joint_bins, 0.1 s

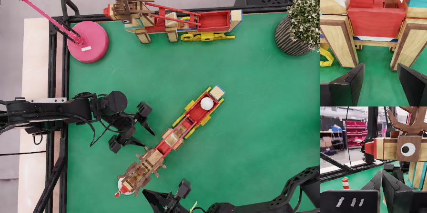R joints 35 143 96 47 69 0, -190 106 162, 56 83 1, 83 -56 -1, 0. L joints 12 97 22 32 43 33, -52 126 49, -55 -67 -50, -77 64 -1, 43. Camera 13 -20 822, 5 13 -99, 0 -99 -13

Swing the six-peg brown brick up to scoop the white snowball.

130 124 124 128 130 128 0 137 126 144 110 127 127 142
